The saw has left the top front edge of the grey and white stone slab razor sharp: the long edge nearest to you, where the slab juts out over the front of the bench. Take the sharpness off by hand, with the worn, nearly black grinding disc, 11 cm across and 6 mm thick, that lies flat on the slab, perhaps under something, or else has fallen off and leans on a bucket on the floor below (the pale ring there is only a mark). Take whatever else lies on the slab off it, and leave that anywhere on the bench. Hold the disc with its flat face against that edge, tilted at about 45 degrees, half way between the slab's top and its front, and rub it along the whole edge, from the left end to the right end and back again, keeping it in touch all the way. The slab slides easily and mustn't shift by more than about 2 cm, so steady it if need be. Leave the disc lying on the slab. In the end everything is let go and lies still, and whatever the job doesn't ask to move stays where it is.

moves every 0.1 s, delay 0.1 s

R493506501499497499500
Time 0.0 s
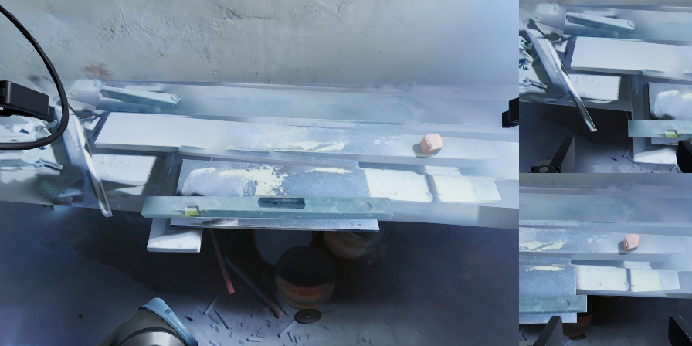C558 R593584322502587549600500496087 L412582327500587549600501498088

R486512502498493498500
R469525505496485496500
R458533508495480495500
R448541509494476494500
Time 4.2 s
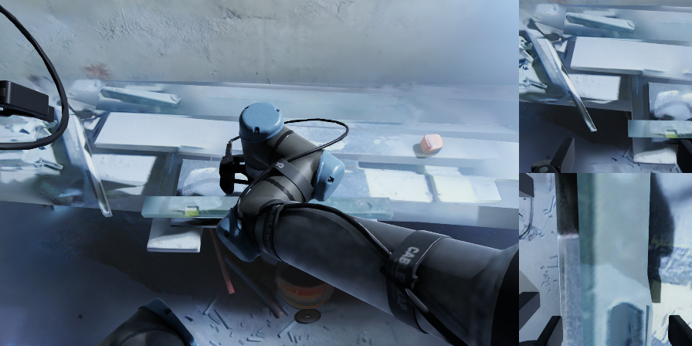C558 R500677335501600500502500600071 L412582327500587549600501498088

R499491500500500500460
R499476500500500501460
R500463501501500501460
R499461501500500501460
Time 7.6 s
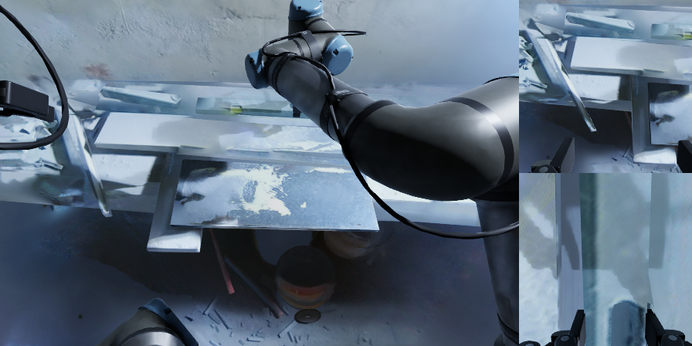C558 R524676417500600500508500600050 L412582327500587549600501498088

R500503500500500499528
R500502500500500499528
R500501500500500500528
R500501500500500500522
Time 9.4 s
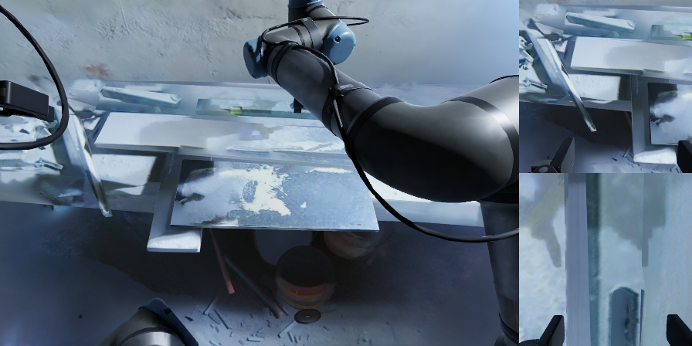C558 R524667417501600500508500600085 L412582327500587549600501498088

R499485501
R500491501
R500496500
R500496500
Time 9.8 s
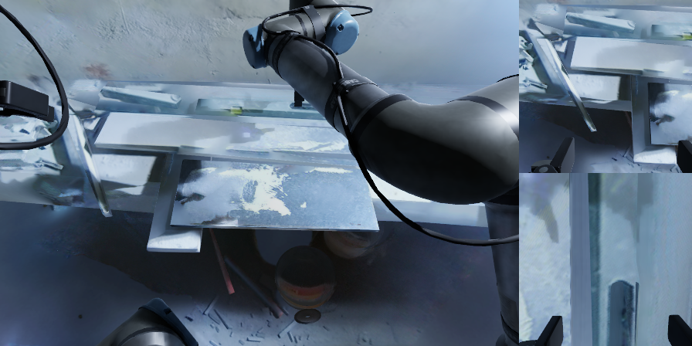C558 R524663417500600500508500600086 L412582327500587549600501498088

R500496500
R500498501
hold
hold
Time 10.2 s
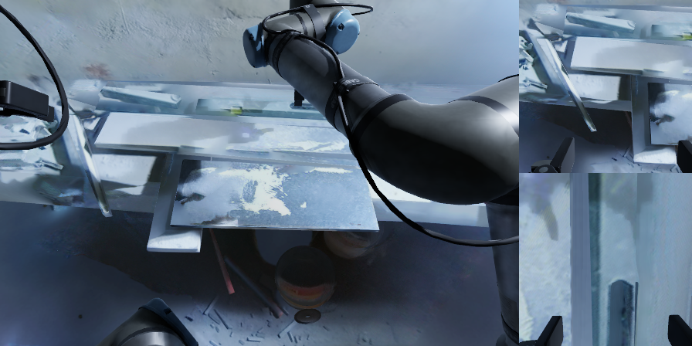C558 R523662417500600500508500600086 L412582327500587549600501498088

hold
hold
R506500492500499504494 L506509499498501501500
R511500484500498508494 L511518498497502502500
R522500466500497518477 L525538495493505504500
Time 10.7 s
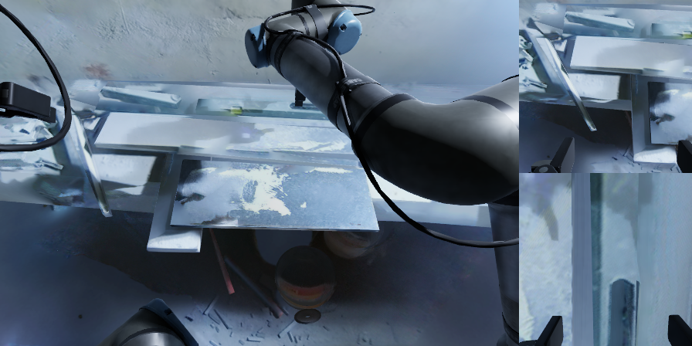C558 R525662415497600500507500600084 L414584326500588548600502498088

R529500454500496525482 L533552493491507506500
R537499444500495530466 L542563491489509508494
R537499444500494530481 L542565491490509509494
R538499443500494531466 L544566490491509509492
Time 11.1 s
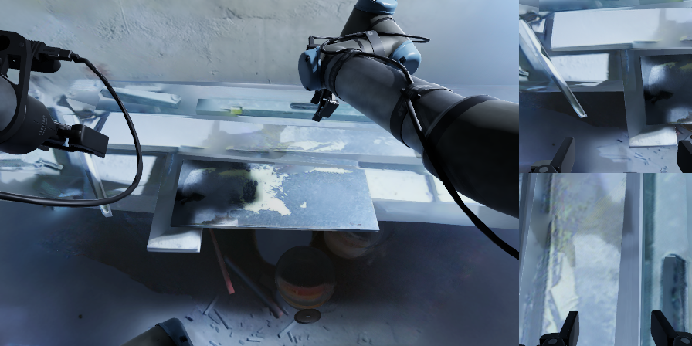C558 R537662396461592498500502600048 L428606323495593536599510486082

R538499443500494531480 L543567490491510509500
R538501443500494529468 L543567488492510509495
R537504444500495527482 L543567488493510509500
R535514447500497518482 L543566486495510509495
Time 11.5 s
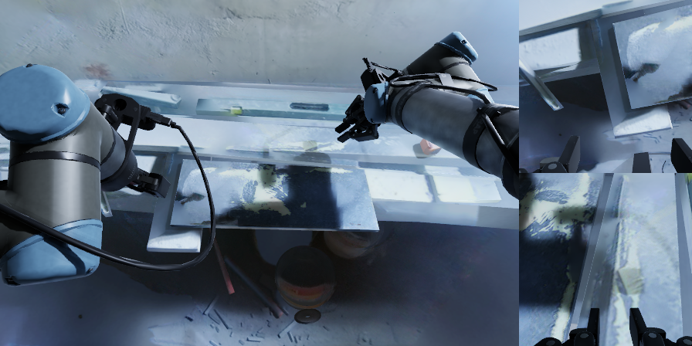C558 R552662375430571493492501600015 L444631319488595528594519473077

R534522450500498511495 L542566485495511509500
R525522463500499503500 L541566484496511508500
R518517475 L541565483496511508500
R507508489 L540565483497511508495
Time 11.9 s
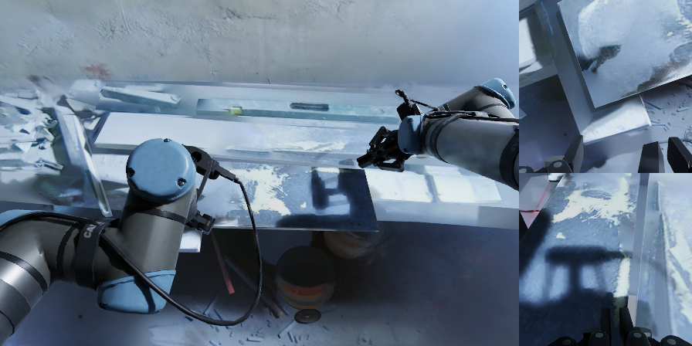C558 R561669360424564492490500600010 L459655314482595524587527459075

R504504495 L539564482498512508495
L536565482499512507493
L535565482499513507500
L534565483499513506500
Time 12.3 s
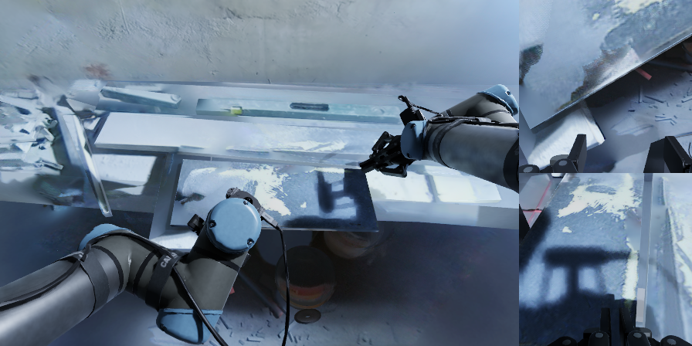C558 R562670359424564492490500600010 L473679308477594526576534445068

L533565483499513506500
L531566483500512504495
L530567483501513504495
L528567485502513503493
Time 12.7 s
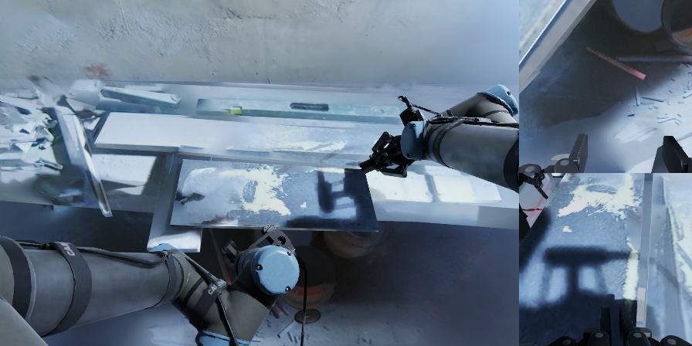C558 R562670359424565492490500600010 L485703302476592530564538434063

L527567486502513503500
L526568487503513502495
L526569487503513501500
L524570487504513500495
